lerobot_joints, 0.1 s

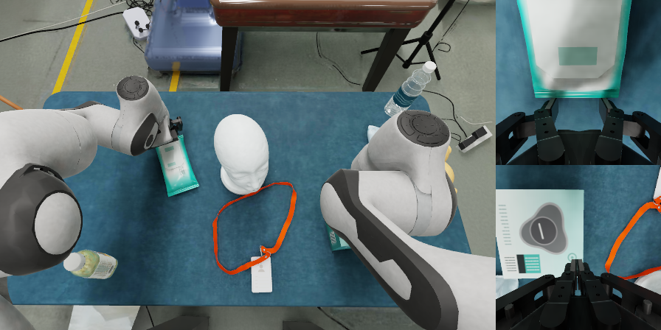R joints 4 -11 -3 -148 -1 137 127, 429 -240 193, 0 0 -100, -18 98 0, 1. L joints 14 39 -11 -108 24 156 97, 665 290 24, 17 6 -98, -39 92 -1, 50. Camera 214 -10 864, 39 2 -92, 5 -100 0
{"right_j1.pos": 4.4, "right_j2.pos": -11.5, "right_j3.pos": -3.3, "right_j4.pos": -148.1, "right_j5.pos": -1.2, "right_j6.pos": 136.5, "right_j7.pos": 127.2, "right_grip.pos": 2, "left_j1.pos": 14.0, "left_j2.pos": 39.0, "left_j3.pos": -11.0, "left_j4.pos": -108.5, "left_j5.pos": 23.7, "left_j6.pos": 155.5, "left_j7.pos": 97.3, "left_grip.pos": 59}

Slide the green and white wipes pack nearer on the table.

{"right_j1.pos": 4.4, "right_j2.pos": -11.5, "right_j3.pos": -3.3, "right_j4.pos": -148.1, "right_j5.pos": -1.2, "right_j6.pos": 136.5, "right_j7.pos": 127.2, "right_grip.pos": 0, "left_j1.pos": 17.4, "left_j2.pos": 32.7, "left_j3.pos": -15.0, "left_j4.pos": -120.3, "left_j5.pos": 26.8, "left_j6.pos": 160.0, "left_j7.pos": 106.9, "left_grip.pos": 58}
